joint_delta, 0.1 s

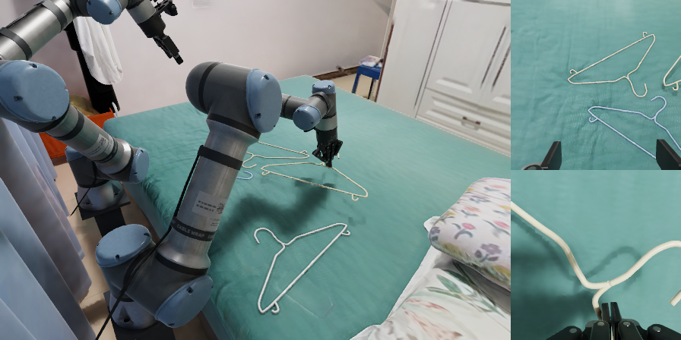R joints -67 -130 -75 -57 82 -65, 766 -115 80, 17 -8 -98, 98 -4 17, 5. L joints -45 -54 -109 -86 71 41, 373 308 432, 47 1 -88, -1 -100 -1, 88. Camera -20 -804 745, 45 69 -57, 84 -55 0

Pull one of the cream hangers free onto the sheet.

R449422598413578362495
